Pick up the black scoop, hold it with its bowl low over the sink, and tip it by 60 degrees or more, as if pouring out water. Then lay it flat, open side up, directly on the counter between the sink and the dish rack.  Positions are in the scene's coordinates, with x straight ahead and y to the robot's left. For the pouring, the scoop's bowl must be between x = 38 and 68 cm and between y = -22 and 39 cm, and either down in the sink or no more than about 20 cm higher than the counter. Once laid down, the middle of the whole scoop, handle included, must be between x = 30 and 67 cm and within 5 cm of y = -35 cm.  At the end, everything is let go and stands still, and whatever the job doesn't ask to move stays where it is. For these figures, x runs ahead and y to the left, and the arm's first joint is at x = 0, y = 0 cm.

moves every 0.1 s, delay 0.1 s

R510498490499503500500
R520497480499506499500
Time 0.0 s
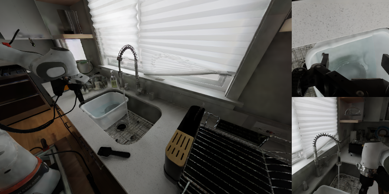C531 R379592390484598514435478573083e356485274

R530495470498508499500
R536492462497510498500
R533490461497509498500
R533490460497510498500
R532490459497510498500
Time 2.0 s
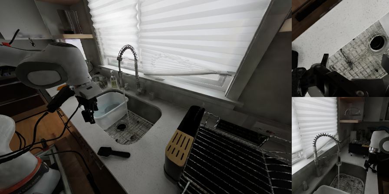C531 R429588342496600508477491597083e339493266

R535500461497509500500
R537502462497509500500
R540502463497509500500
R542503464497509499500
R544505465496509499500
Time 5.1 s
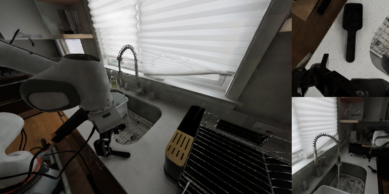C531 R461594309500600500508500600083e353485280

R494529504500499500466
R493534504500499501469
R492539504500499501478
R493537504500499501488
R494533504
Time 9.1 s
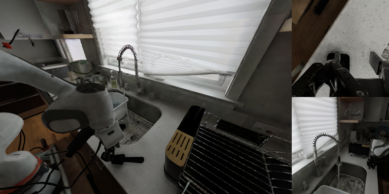C531 R460613311501600501506499600049e363483284

R506465496498502502500
R517463490498503502500
R527463485498504501500
R535471480498504502500
R536480479497504502500
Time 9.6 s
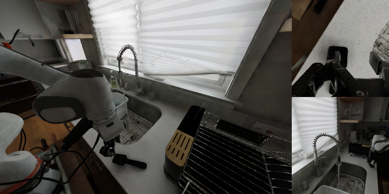C531 R463602310502600502508498600049e358484282

R534488480497503503500
R528495483497502504500
R525499485497501504500
R522501487497500504500
R520501488497500504500
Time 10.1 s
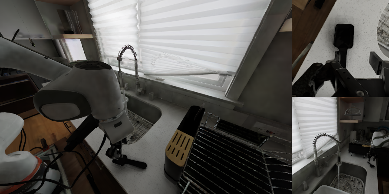C531 R472597305503600502513497599049e363483283

R518501489497500504500
R517501490498500504500
R516501490498500503500
R515500490498500503500
R514500491498500503500
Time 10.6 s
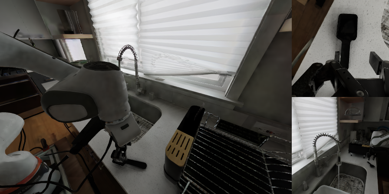C531 R477597303502600501514498599049e367483284

R512500493498500503500
R509501494498500503500
R507501495498499503500
R506501495498499503500
R506500495499499503500
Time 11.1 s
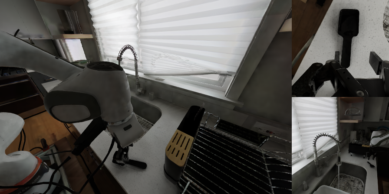C531 R478597302502600501514499599049e369483285

R506500495499499503500
R506501496499500503500
R504501497
R502501499
hold
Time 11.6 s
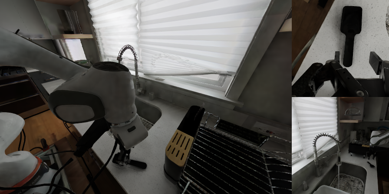C531 R480597301500600500514500599049e371483286

hold
R499499501
R498499501
R498499500
R498499500
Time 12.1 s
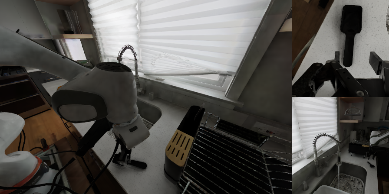C531 R480597301499600500514500599049e372483286

hold
hold
R498499501
R498499501
R498499501
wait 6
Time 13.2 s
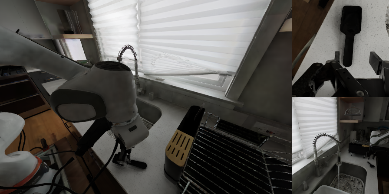C531 R480597301499600500514500599049e372483286

hold
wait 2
R500515499
R499527499500501499500
R501530499
R504533498499502499500
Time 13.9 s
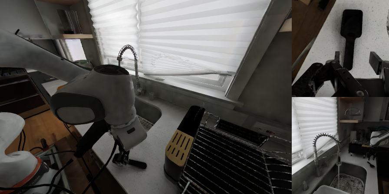C531 R478600301499600500514500599049e372483286

R506532498
R508530497
R509527498
R509520498
R509517498
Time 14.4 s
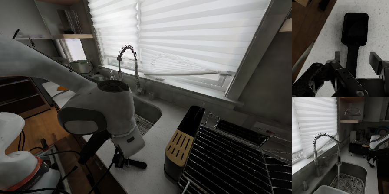C531 R477609301498600500515501599049e376483288

R509515498
R509515498
R508515498
R508516498
R508516498
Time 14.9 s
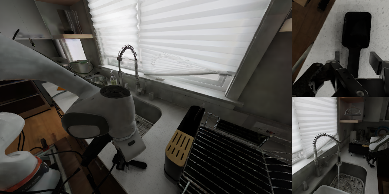C531 R477613301498600499515501599049e379483289

R508513498
R508510498
R508508498
R508506498
R507506498
